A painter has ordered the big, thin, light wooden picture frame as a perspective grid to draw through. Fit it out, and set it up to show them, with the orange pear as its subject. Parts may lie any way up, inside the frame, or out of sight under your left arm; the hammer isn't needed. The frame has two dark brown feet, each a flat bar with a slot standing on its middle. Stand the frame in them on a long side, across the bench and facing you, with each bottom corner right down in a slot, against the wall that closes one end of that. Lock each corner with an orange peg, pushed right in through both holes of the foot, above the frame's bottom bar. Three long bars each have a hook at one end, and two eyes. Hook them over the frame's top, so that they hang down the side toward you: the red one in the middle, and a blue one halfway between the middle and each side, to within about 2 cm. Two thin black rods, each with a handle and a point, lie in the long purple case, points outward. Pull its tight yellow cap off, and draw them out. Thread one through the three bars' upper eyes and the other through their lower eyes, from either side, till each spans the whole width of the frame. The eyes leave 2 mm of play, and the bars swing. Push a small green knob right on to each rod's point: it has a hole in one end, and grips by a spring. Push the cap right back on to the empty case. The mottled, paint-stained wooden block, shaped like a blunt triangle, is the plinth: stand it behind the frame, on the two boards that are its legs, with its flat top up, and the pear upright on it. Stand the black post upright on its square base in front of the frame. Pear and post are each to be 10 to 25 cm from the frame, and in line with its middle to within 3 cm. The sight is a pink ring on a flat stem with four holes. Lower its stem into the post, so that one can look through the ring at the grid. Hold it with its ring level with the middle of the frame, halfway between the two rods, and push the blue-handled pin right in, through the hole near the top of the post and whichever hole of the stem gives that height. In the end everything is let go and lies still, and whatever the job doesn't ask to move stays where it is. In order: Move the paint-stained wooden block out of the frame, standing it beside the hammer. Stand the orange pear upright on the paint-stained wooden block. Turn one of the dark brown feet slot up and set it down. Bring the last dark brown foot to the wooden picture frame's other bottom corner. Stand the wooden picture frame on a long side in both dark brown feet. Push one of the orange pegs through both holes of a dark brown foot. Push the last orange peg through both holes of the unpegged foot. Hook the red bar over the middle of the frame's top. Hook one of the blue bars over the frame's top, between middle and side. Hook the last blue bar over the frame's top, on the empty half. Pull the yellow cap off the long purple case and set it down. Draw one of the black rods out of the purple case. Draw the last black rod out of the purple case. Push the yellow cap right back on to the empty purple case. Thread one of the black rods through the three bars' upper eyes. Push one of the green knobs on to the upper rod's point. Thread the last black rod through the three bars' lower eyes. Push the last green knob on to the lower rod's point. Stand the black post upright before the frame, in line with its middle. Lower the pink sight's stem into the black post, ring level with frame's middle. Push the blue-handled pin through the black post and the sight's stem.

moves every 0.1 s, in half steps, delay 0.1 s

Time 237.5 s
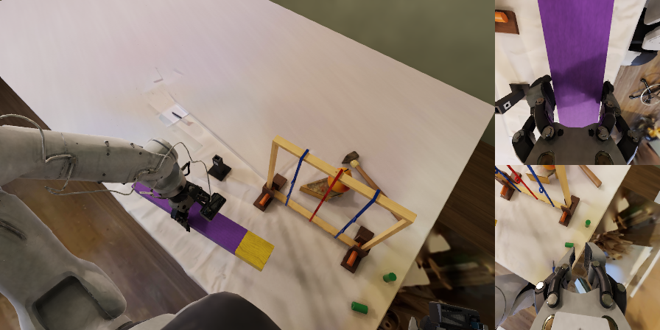C560 R589668256511570570599500483028e567597141 L463694321529594482448499415083e401578299

R429510533497468499540
R405514543497454499540
R388516549496446500540
R381518553495442498532
R376518556495438498516e536488594
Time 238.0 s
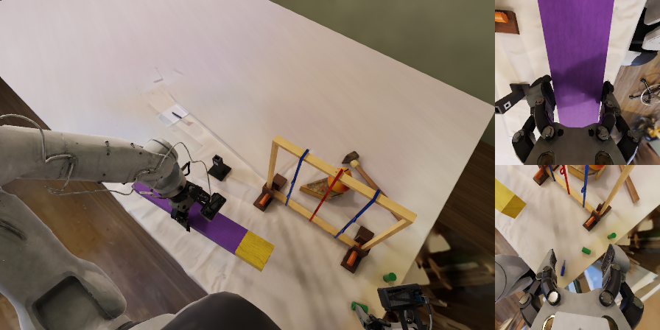C560 R565670267484572568597499524100e572595153 L463694321529594482448499415083e401578299

R375520554495438498506e533492607
R376522556495440498500
R376522556495440498500
R381524553495444498500
R386526553495448498500e501518628
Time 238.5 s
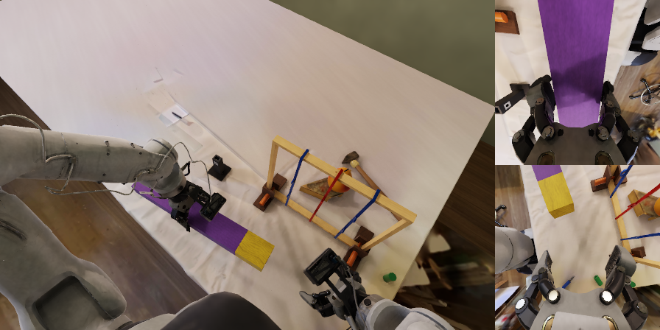C560 R537674280456575550574499567105e576592178 L463694321529594482448499415083e401578299

R401530547497458499500e502530612
R411530542498468501500
R434536530498482501500
R454540524498492501500
R473536514
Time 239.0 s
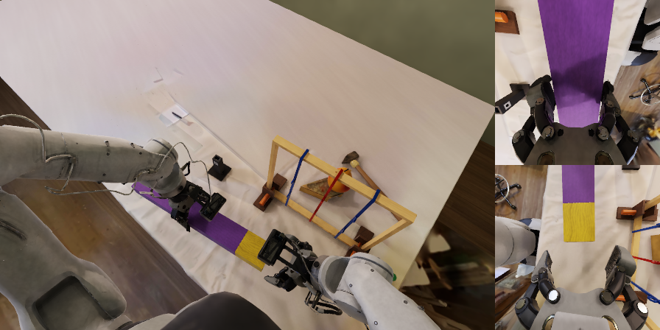C560 R515683290444576534552500585105e574596203 L463694321529594482448499415083e401578299

R480526508
R488512504
R494504501e505510502
Re506508499
hold
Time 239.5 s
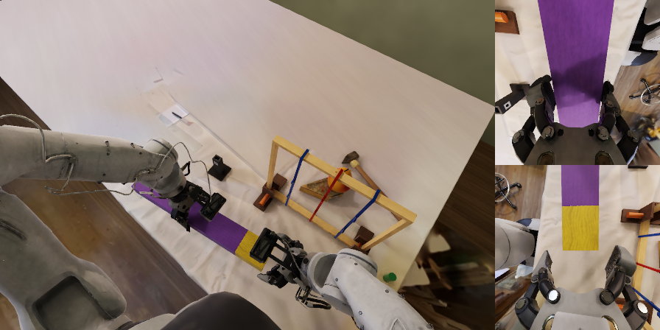C560 R512686291444576533551501586105e574598207 L463694321529594482448499415083e401578299

hold
hold
R494510505
R487520509
R481528510
R477530512
